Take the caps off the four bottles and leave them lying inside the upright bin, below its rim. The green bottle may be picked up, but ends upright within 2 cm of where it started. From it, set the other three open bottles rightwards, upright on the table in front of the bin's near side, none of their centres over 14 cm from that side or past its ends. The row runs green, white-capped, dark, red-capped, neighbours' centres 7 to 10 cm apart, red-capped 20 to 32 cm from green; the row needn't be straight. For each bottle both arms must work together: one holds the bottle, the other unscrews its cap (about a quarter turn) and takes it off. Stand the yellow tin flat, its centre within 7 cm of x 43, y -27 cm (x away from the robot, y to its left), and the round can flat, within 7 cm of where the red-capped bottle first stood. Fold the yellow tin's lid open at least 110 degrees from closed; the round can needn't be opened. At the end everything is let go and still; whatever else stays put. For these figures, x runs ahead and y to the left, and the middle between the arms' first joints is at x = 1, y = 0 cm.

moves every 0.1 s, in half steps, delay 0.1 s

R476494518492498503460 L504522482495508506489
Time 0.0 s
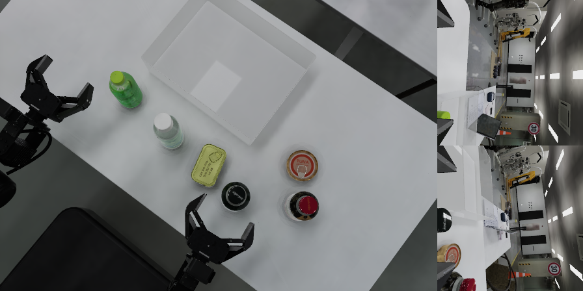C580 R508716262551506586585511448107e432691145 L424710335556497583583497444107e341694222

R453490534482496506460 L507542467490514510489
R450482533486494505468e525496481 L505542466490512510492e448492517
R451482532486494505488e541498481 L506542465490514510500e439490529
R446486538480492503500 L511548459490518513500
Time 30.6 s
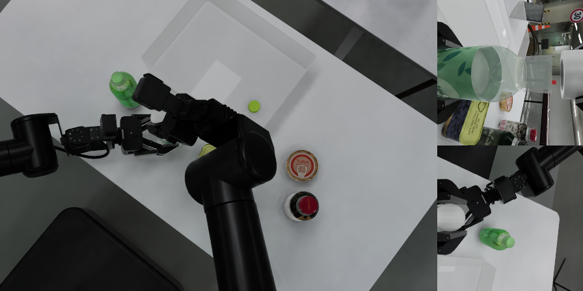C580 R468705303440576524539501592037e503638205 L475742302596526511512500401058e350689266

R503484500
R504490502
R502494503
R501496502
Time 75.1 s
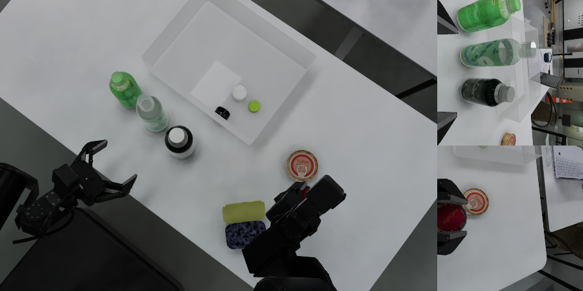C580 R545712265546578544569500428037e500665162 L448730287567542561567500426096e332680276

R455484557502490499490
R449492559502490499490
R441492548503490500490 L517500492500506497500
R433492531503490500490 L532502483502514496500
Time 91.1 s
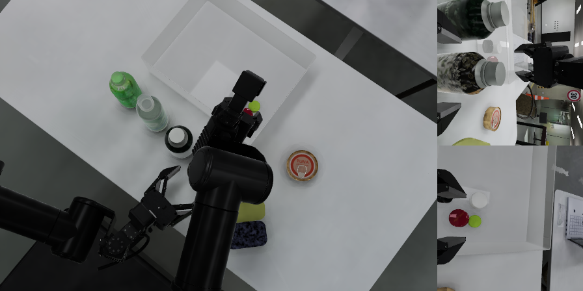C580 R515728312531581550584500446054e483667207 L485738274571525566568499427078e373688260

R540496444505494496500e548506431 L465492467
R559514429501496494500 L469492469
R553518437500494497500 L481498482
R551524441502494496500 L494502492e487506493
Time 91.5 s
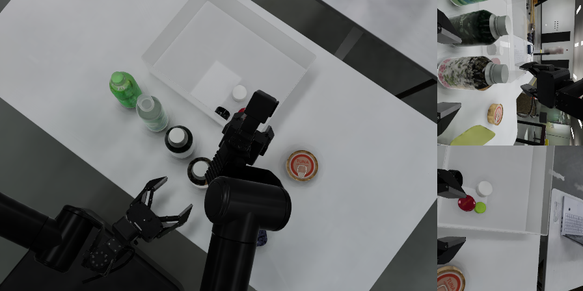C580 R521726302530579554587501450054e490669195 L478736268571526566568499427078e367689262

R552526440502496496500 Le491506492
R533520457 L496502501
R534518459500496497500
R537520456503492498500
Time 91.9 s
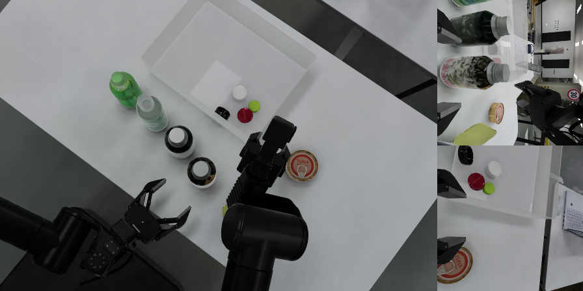C580 R529730293529577556588501453054e494669185 L478736267571526565568499427078e366690261

R552528440500496497500
R534518459
R532518460500496497500
R536520458503494498500
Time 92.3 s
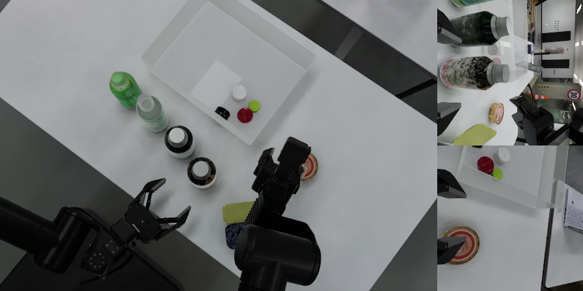C580 R537733285527576559590501457054e497668177 L478736267571526566568499427078e366690261

R546526448500496497500
R534522459
R527526479
R520528497499498498500
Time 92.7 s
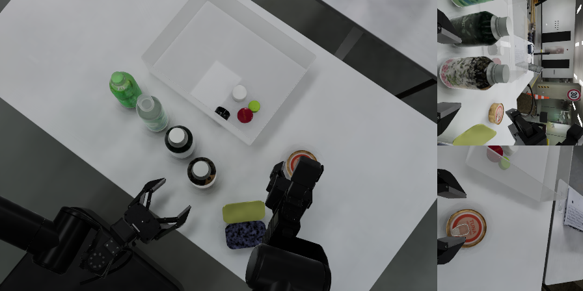C580 R544737278526575561592500460054e499667171 L478736267571526566568499427078e366690261

R514524505
R512516506
R509512506
R509510506
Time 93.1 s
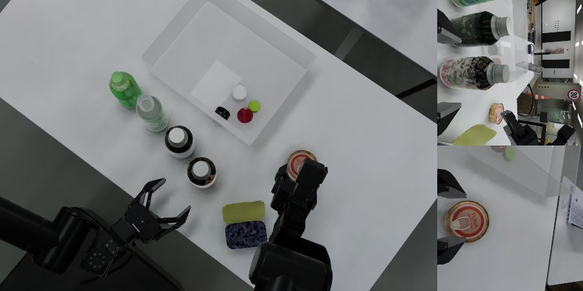C580 R546742278526575561592500461054e499667174 L478736267571526566568499427078e366690261

R509510506
R509512506
R508512507503498500500
R504506505
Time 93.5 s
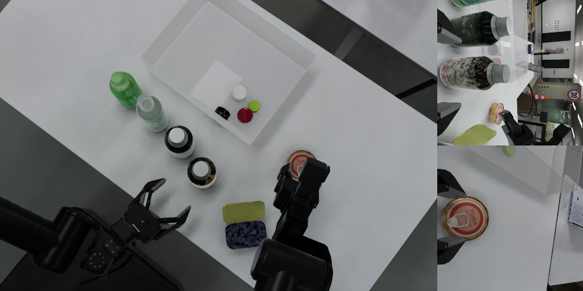C580 R548744279526575561592500461054e498668176 L478736267571526566568499427078e366690261

hold
hold
hold
hold
R504510509499500498540
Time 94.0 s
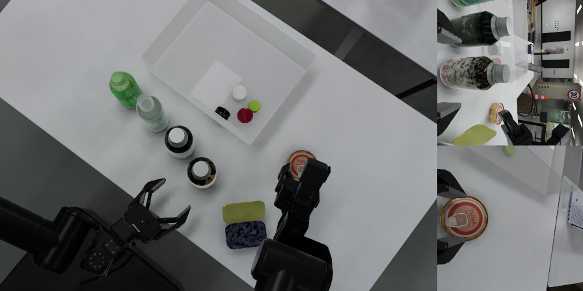C580 R548745279525574562592501461054e498668177 L478736267571526566568499427078e366690261

R509522518499500498540
R507526525501500502532
R505522524501502502514
R505518519500502500505
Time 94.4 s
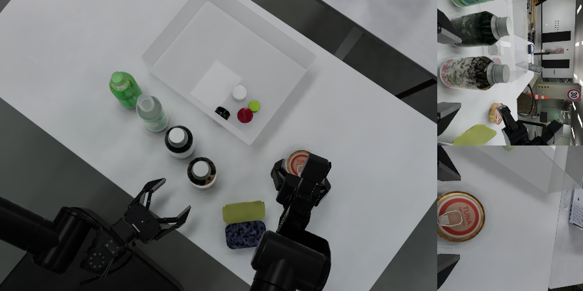C580 R550749282526574562592500461096e496668183 L478736267571526566568499427078e366690261

R501510514
R500508510
R504508509
R503510510
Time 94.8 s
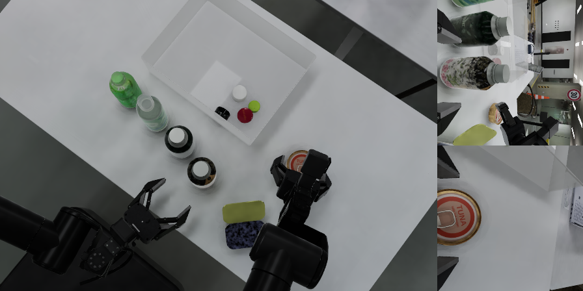C580 R551752285526574562592500461098e494668189 L478736267571526566568499427078e366690261

R503510510
R501510512
R502508509
R500502507
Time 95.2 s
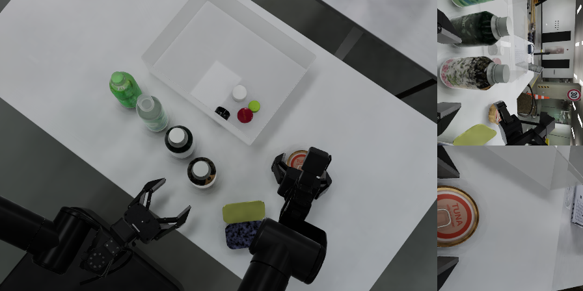C580 R552754286526574562592500461098e493667193 L478736267571526566568499427078e366690261

hold
hold
hold
hold
R500500500500500500460
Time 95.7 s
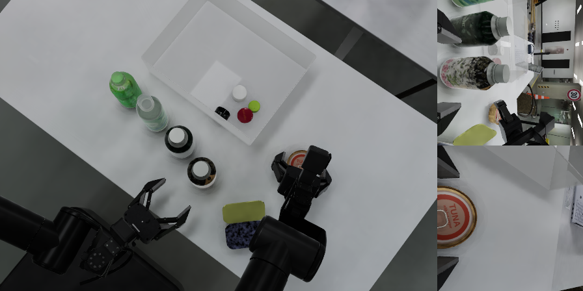C580 R552754287526574562592500461098e492667195 L478736267571526566568499427078e366690261

R500500500500500500460
R500500500500500500460
R499500498498500501460
R500500500500500500460
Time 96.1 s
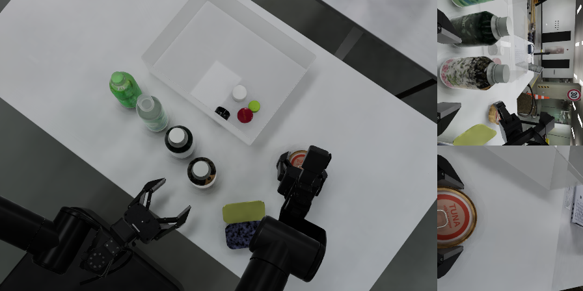C580 R552754287526574562592500461076e493667194 L478736267571526566568499427078e366690261

R500500500500500500460
R495482474500490500490
R492466446500480500490
R503478422499478498490
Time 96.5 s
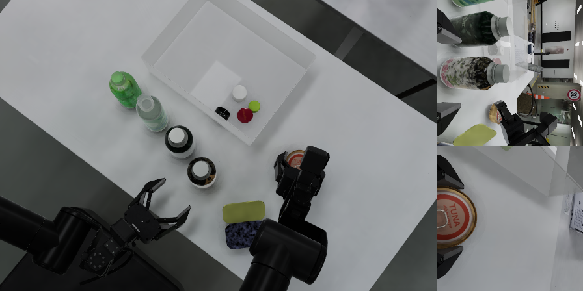C580 R550751285522574564594501466076e494667189 L478736267571526566568499427078e366690261

R502498423496482498490
R497504437497484500490
R496502452500486500490
R502502460499490498490
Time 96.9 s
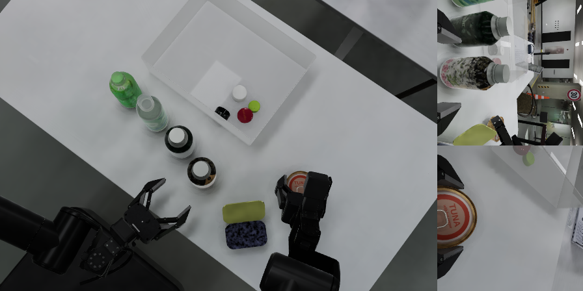C580 R549749273513574566598501479076e500666174 L478736267571526566568499427078e366690261

R499502476499494498490
R501506484
R499512488500496500490
R499516488
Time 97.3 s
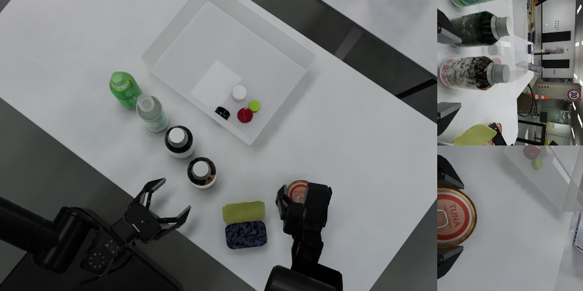C580 R549750269512574566598500483076e500665170 L478736267571526566568499427078e366690261

R502514489
R498514491500496500490
R498514491
R498512491
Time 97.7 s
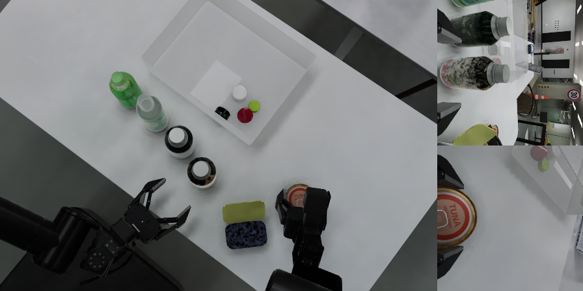C580 R549752267510574566599500486076e500666170 L478736267571526566568499427078e366690261

R498506497
hold
hold
hold
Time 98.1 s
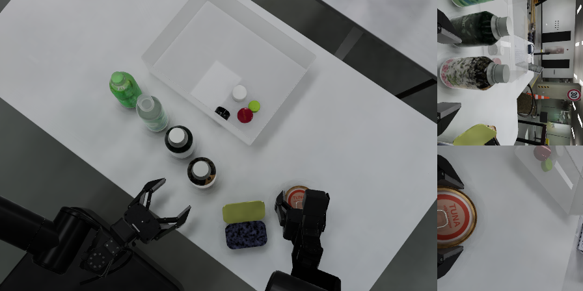C580 R549754266509575566599500486076e500666170 L478736267571526566568499427078e366690261

R500500500500500500521
R500500500500500500521
R500500500500500500518
R500500500500500500506
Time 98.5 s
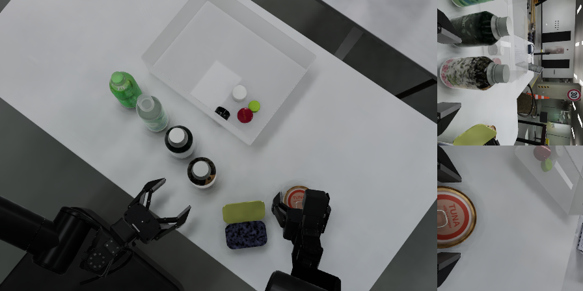C580 R549754266509574566599500486093e500666169 L478736267571526566568499427078e366690261

hold
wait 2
R499474486
R497446472
R503424458
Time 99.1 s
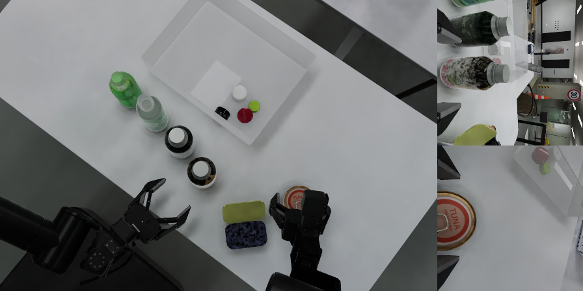C580 R547750265509574566599501486096e501665166 L478736267571526566568499427078e366690261

R502418453
R503412458
R502410463
R503414470
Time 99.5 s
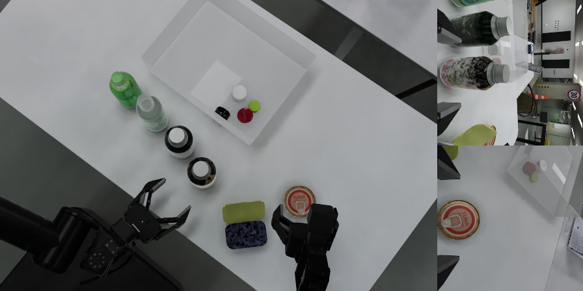C580 R547733257509574566599501486096e505656153 L478736267571526566568499427078e366690261

R502420473
R502454483
R504484492
R499502496
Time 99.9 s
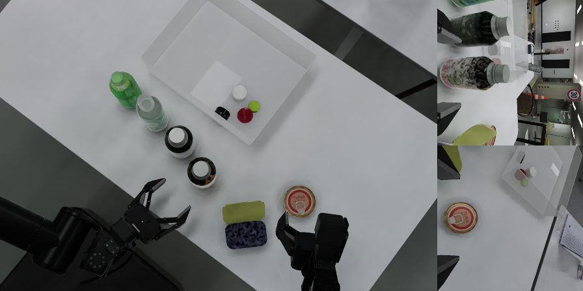C580 R547721254509574566599500486096e507648146 L478736267571526566568499427078e366690261

hold
hold
hold
hold
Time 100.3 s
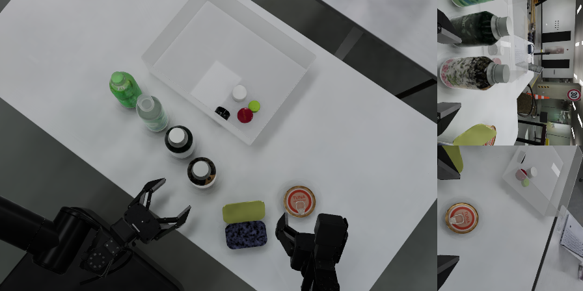C580 R547721253509574566599500486096e507648146 L478736267571526566568499427078e366690261

hold
hold
hold
hold
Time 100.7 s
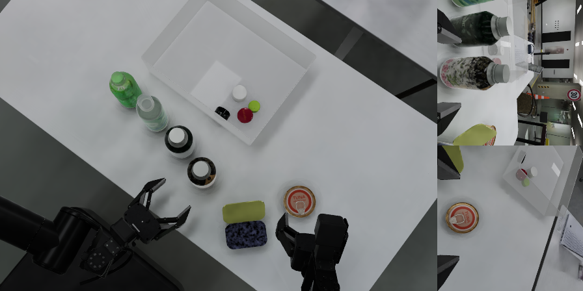C580 R547721253509574566599500486096e507648145 L478736267571526566568499427078e366690261

hold
hold
hold
hold
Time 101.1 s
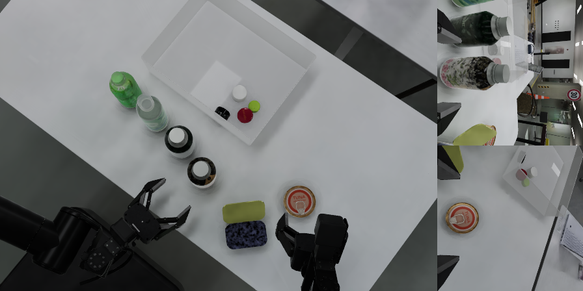C580 R547721253509574566599500486096e507648145 L478736267571526566568499427078e366690261

done
